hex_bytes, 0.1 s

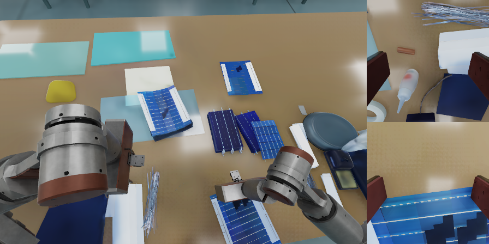R 209 661 67, -2 99 13, 98 0 18, 78. L -128 508 104, 1 100 1, 4 1 -100, 71. Camera 676, 5 89 44, 100 -5 0

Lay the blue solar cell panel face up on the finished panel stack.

7ED7FD7FD80080080012B8008008008008008002B8
